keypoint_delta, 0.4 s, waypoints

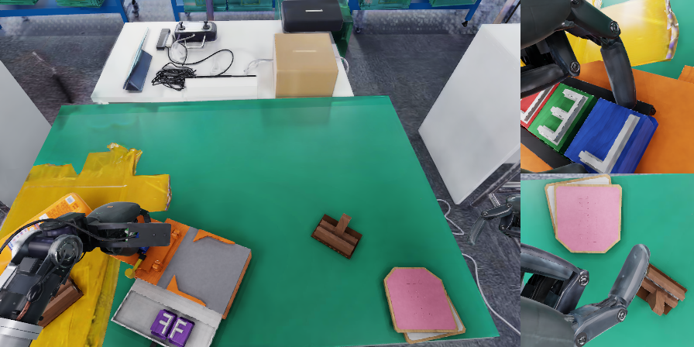R 317 380 145, -52 70 -48, -33 35 88, 61, tips 90 121 71, 58 148 148, 33 95 74, 11 104 76, -11 113 68. L -268 650 291, 21 98 -8, -37 0 -93, 40, tips 51 -124 96, 3 -140 150, -10 -96 73, -31 -98 75, -50 -97 68. Camera 734, 1 81 59, 100 -1 0

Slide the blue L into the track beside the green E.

R500500500498501504502498496t500500500i500500500r500500500 L495500501513500539484500465t500500500i500500500m500500500
